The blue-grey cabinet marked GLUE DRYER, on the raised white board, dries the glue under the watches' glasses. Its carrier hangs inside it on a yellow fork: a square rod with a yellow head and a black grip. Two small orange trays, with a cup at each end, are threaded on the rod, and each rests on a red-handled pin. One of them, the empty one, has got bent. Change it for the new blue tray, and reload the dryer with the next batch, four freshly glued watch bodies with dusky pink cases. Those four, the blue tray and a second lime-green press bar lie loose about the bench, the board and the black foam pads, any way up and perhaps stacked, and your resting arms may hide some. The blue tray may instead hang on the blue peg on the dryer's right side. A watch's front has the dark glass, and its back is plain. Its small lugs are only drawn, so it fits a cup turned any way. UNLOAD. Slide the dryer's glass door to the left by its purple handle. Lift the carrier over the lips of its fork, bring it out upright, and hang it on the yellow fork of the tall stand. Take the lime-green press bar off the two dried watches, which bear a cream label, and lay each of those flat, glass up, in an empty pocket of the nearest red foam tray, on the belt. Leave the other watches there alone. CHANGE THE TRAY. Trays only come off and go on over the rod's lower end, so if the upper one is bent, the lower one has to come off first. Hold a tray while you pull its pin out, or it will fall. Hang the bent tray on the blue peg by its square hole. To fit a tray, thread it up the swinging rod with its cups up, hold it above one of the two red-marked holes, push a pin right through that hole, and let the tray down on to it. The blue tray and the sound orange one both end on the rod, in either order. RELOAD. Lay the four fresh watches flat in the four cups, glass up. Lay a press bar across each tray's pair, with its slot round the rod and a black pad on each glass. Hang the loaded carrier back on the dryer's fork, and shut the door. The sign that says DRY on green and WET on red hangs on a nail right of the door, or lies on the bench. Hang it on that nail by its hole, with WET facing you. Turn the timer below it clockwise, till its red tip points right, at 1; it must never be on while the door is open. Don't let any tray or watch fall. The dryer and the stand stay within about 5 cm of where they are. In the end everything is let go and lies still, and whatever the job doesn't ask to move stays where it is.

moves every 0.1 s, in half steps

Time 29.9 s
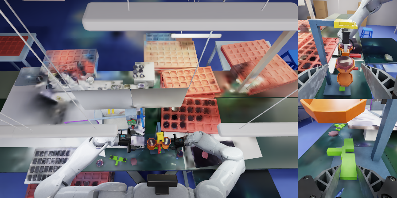C560 R535811328410543490489501599026e615724289 L499752321591540507509497400061e398712253

R489508522
R493512516
R493514512
R496516510
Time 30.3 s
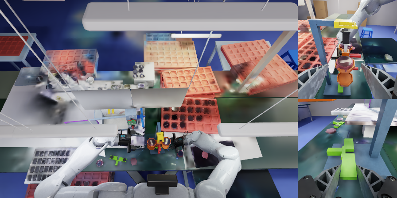C560 R534815330410543490489501599026e612727291 L499752321591540507509497400061e398712253

R496514508
R496508508
R496502506
R496498508502502502514
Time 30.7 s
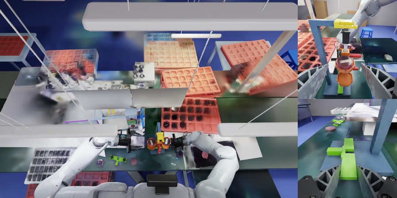C560 R534817330410543490489501599026e610729291 L499752321591540507509497400061e398712253

R496498508502502502512
R496496506500502502509
R498494506
R498494508
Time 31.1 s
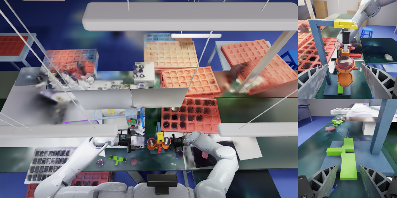C560 R534817330410542490490501599036e610730291 L499752321591540507509497400061e398712253

R498494508
R500496504
hold
hold
R518484503 L522514503
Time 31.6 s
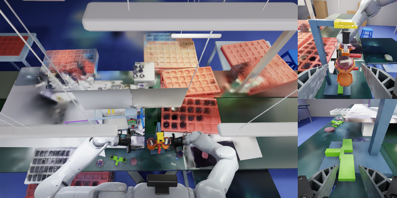C560 R534816330410542491490501599036e610729291 L499753321591541507509497400061e399713253

R538468504 L542528504502500502500
R546462510 L550524504
R542464510 L546520504502502498500
R530448501500504498525 L540518506
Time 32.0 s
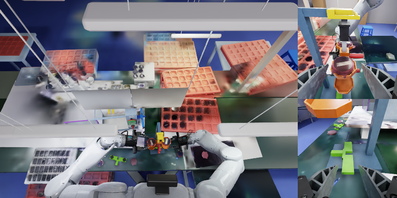C560 R541809331410542491490501600042e616724288 L508759321591542506508498400061e403724256

R522430493500508498525 L532516507
R519412489500508498513 L524514507
R519408485498508496500 L520512505
R517398485500510496500 L512508505
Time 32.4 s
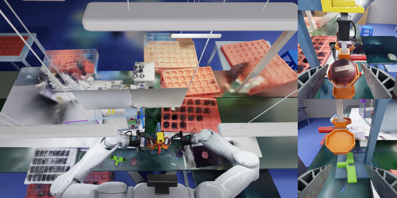C560 R544792328410544495496503600061e626712279 L513762322591541506508498400061e405730258

R517394485500510496500 L508504504
R515384487500512498500 L504502504502500500460
R513378487502514498500 L502500504502500500460
R497380486504518498500 L500500504500500500460
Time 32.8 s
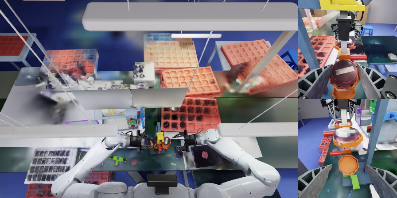C560 R545769324412547502505505600061e634703264 L513763322591541506508498400045e406731258

R483384487504522498500 L500500504500500500460
R476416491506518498500 L500500504500498500460
R476448497506514498500 L500500502500498500460
R486476497502508500500 L500490502
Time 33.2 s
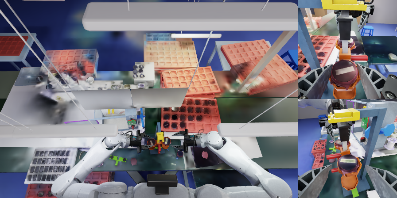C560 R540755323413548514517502599061e637699253 L513763322591541507508498400045e406731258

R496490498 L500480500
L500478502
L500482502
L500486502
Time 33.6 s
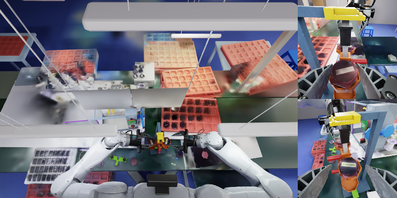C560 R540754323413548514518502598061e637699252 L513759322591541507508498400045e405730258

L500490500
L500494500
hold
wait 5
R486514501502500504500
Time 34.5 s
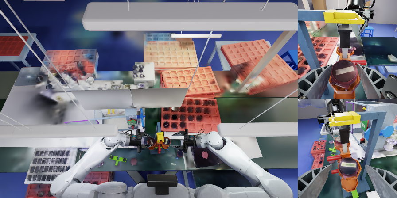C560 R540754323413547515518501598061e637699253 L513758322591541507508498400045e405729258

R472530503504500506500
R470538499500500504500
R472532499
R478526499
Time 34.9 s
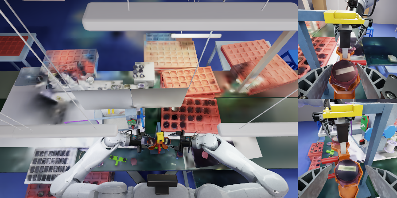C560 R535759324412544517519500598061e636701257 L513758322591541507508498400045e405729258

R480522497
R488516497
R492510498
R496506500500498500460
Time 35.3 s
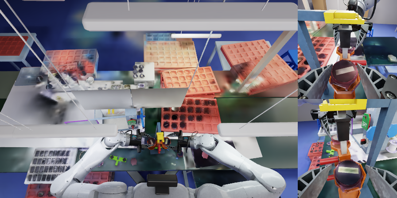C560 R532761324412544517519501598054e636701260 L513758322591541507508498400045e405729258

R498506500500498500460
R500506498500500500460
R500506498500500500473
R500506498498500498487
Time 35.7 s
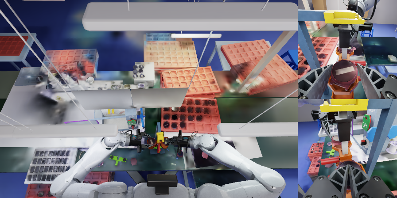C560 R532761324411543516518500598000e636701260 L513758322591541507508498400045e405729258

R502506498
R502496500
R502486500
R502480502
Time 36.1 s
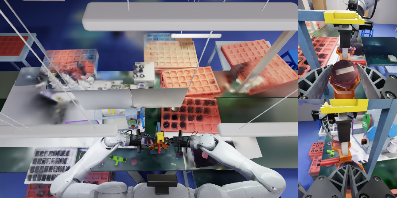C560 R532760324412544516518501598000e636701260 L513758322591541507508498400045e405729258

R500478502
R500486502
R500490500
R500494500
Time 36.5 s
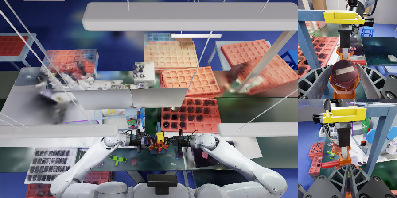C560 R532758324412544516518501598000e636701259 L513758322591541507508498400045e405729258

R500496500
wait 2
R498498500502500502540
R500500500502500502540
R500502500500500500540
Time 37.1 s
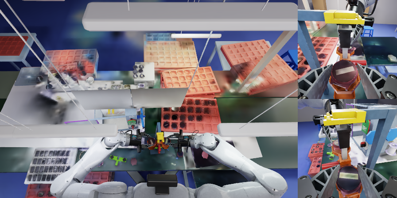C560 R532758324411543516518500598038e636701259 L513758322591541507508498400045e405729258

R500504500500500500530
R500504500500500500517
R500504500500500500506
hold
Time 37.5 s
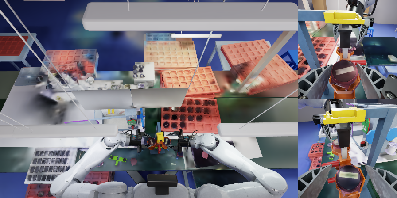C560 R532758324412544516518500598061e636701259 L513758322591541507508498400045e405729258

hold
R498512500
R498520502498498500500
R496522500
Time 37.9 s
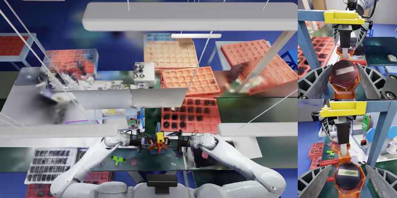C560 R532760324411544516518501598061e636701260 L513758322591541507508498400045e405729258

R496518500
R498512498498498500500
R498508500
R498504500500498502460
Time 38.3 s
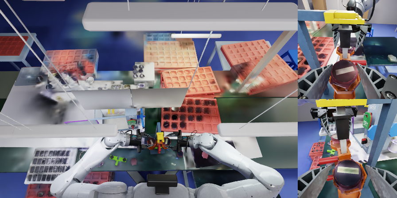C560 R532763324411544515517501599054e635702262 L513758322591541507508498400045e405729258

R498502498500500502460
R500502498500500500460
R500502498498500500460
R500500498498500500460
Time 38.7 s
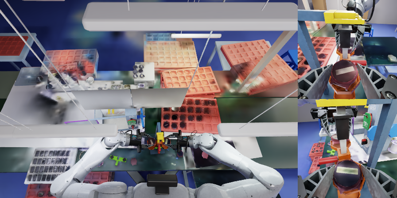C560 R531763324411543515517501599044e635702262 L513758322591541507508498400045e405729258

R500500498500500500460
R500490498
R500480498
R500474500
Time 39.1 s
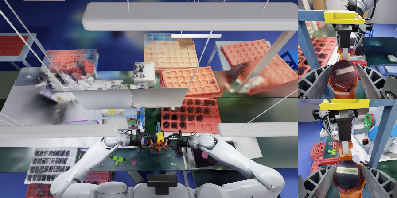C560 R531762323411544514517502599044e635702261 L513758322591541507508498400045e405729258

R500472506
R500478504
R500484504
R500490504
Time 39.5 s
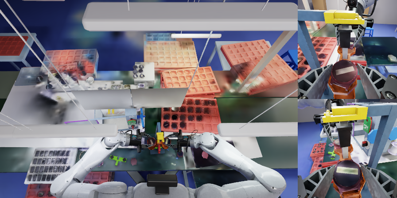C560 R531759324411544514517502599044e636701260 L513758322591541507508498400045e405729258

R500492504
R500494502
R500494502
R500496502
hold
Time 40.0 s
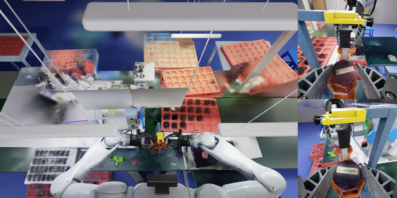C560 R531758324411543515517502599044e636701259 L513758322591541507508498400045e405728258

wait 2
R528496495 L472496499
R556494491498500498490 L444494497502502500490
R564498497 L436500497
R556498501 L444504497
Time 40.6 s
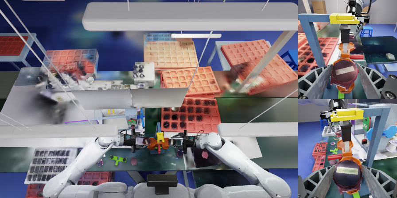C560 R541757322411544513516503599044e637700253 L504756322591540506507500400045e401721255

R546500500 L456506496
R540502502 L462506496
R541516516500506500490 L477510477
R545528528500512498490 L488514459
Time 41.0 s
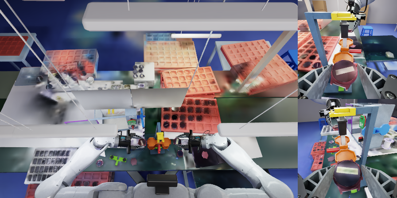C560 R548757323411543515518502598044e637699250 L498757321591541507508500400045e398713252

R558548541498518498490 L501526436
R568558549498520498490 L505536428
R579570558494524496490 L518560423494504502490
R583574562494526496490 L527576427494506502490
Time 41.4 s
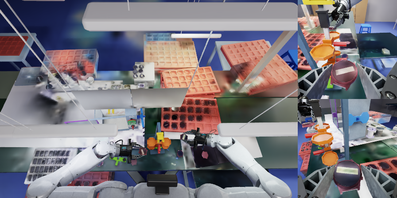C560 R561767333415545528532502595044e637700251 L499764308591542507507501400045e397699252

R587578564496526496490 L544586450496504496490
R585580564496526496490 L553594470
R585582564494526496490 L557592485498500494490e548652462
R585582562494524496490 L557588489500502494490e555630472
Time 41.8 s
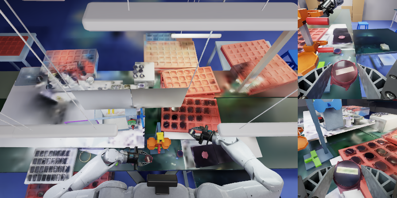C560 R580781348423547543551503586044e636703260 L508783300591542503503501400045e402724246

R585582562496524494490 L552584492498500494490
R585582564496524494490 L548580490498502496490
R583582562496524496490 L544574494
R579582560494524496490 L542568494498502496490
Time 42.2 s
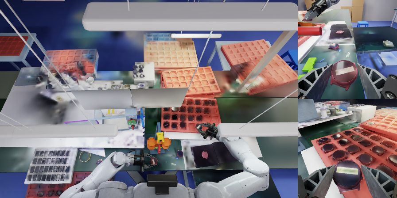C560 R601797364435550558568503573044e630711272 L519802299592540503503501400045e413743244

R558566543494518496490 L538560494
R537546532498510496490 L534556494
R513526515 L528548495500502498490
R500514502 L524540497
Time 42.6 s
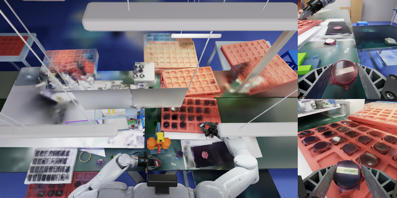C560 R608805369441552562573503568044e626718278 L525812298592539502502501400045e420750245

R496504500 L514534499
L508530496
L504528498
L502524498
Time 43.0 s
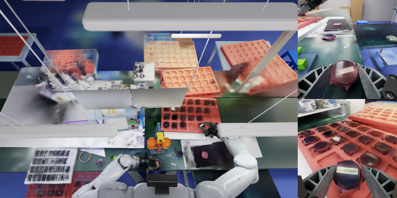C560 R608805369441552562573503568044e626718278 L526818298592538502502501400045e423753246

L502516498
L502512496
L502506496500502500514
L502506496498502502512
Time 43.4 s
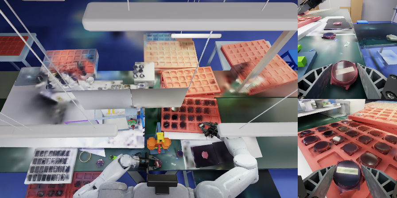C560 R608805369441552561573503568044e626718278 L526820299592538501501501400050e424754246

L502506496498502502509
L502502496e506506492
L502502496e506504492
hold
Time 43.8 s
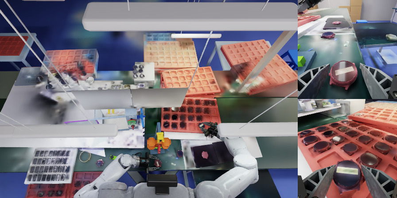C560 R608805369441552561573503568044e625718279 L526820298592539501501500400055e425754246

hold
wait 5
R498510502498500498490 L478484499
R498520506496500496490 L456466500
R496526504 L448458502498496496519
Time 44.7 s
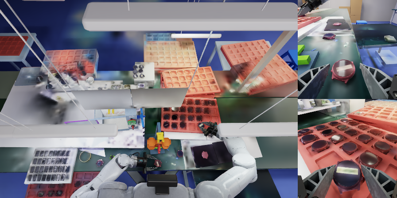C560 R608807370441553561573503568044e624719280 L521816298593538501501499400060e421751244

R498528500 L452458502494494494519
R498526498 L458452504479484481509
R498524500 L461444510465472468500
R498516500 L459444514458466462500
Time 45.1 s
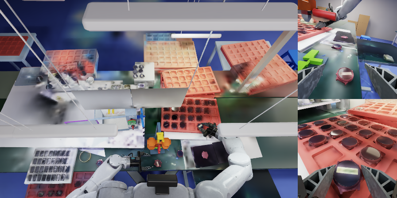C560 R608812370442554561573503568044e622723282 L513804300597521510515479403073e416746240

R500512498 L457440520456464460500
R500506500500500500514 L457436530456464460500
R500502500500502500510 L458434536454464460500
R500500500500502500507 L458432548452466460500
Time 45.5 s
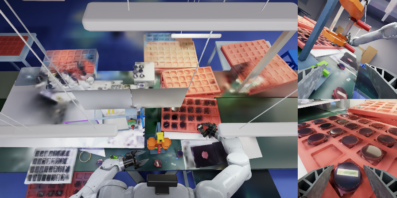C560 R608813370442554561573503568054e621724282 L505791307595500531526445421073e414743234

L456434554452466458500e504492462
L453440570456466458500e512502464
L450446580454466458500
L466450591454466456500
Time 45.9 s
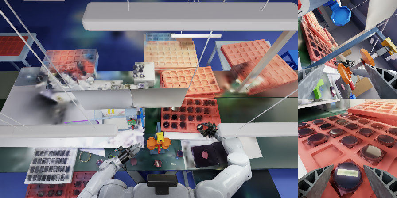C560 R608813370442554561574503568054e621724282 L494778325579487560518411458073e417743227

L486452591456466456500
L494450592456466456500
L494446594456466454500
L499454572470474465500e549538488
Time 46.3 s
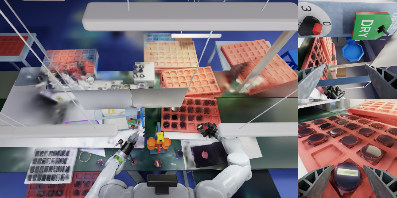C560 R608813370442554561574503568054e621724282 L492770344557490582494400493073e424749225

L502462550481482475500e542532494
L499480526491490486500
L500486508
L500494502
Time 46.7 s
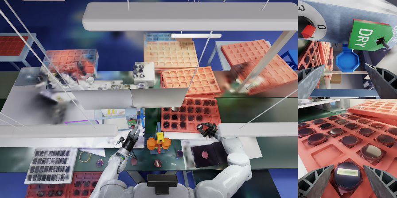C560 R608813370442554561574503568054e622723281 L492767348551491586486401498073e428752224

L500496502
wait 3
R511482488 L509492514500502500500
R523464477 L521488529500504500500
R529462477 L523488533500504498500
R525470483 L519494529
